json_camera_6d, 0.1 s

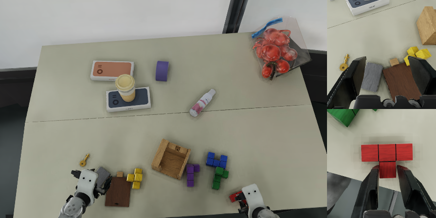R 282 322 982, -16 -7 98, 94 -31 13, 23. L -203 215 933, 32 -46 83, 93 34 -17, 60. Camera 1058, -2 -43 -90
{"right": {"position": [0.282, 0.322, 0.982], "rotation": [-0.298, -0.947, -0.117, 0.940, -0.313, 0.134], "gripper": 0.023}, "left": {"position": [-0.203, 0.215, 0.933], "rotation": [0.201, -0.825, -0.529, 0.927, 0.335, -0.170], "gripper": 0.060}}

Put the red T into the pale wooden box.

{"right": {"position": [0.280, 0.314, 0.960], "rotation": [-0.302, -0.947, -0.105, 0.939, -0.315, 0.141], "gripper": 0.009}, "left": {"position": [-0.203, 0.215, 0.933], "rotation": [0.203, -0.825, -0.528, 0.926, 0.337, -0.170], "gripper": 0.060}}
